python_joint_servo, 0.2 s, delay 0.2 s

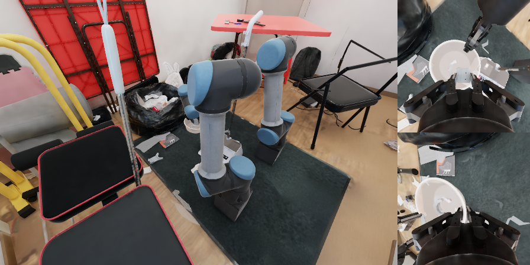R joints -184 -74 121 -136 -69 -4, 493 -60 207, 1 36 -93, 0 -93 -36, 8. L joints -212 -81 124 -145 -106 23, 460 44 261, 2 -34 -94, -83 -52 18, 36. Camera -135 694 943, 49 -56 -67, -75 -66 1
right.servo_j([-3.206, -1.285, 2.115, -2.379, -1.205, -0.067])
right.gripper.move(0.008)
left.servo_j([-3.695, -1.408, 2.162, -2.528, -1.858, 0.402])
left.gripper.move(0.036)

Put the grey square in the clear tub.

right.gripper.move(0.000)
left.servo_j([-3.755, -1.274, 2.168, -2.695, -1.852, 0.323])
left.gripper.move(0.000)
